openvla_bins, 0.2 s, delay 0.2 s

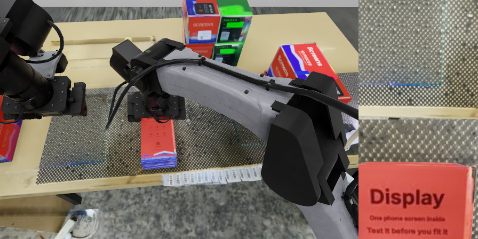R -59 -11 583, -6 30 95, 100 -5 7, 93. L -250 -16 452, -4 31 95, 100 -7 7, 93. Camera 555, 2 -54 -84

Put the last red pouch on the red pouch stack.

128 123 121 130 126 129 255 128 128 128 128 128 128 255
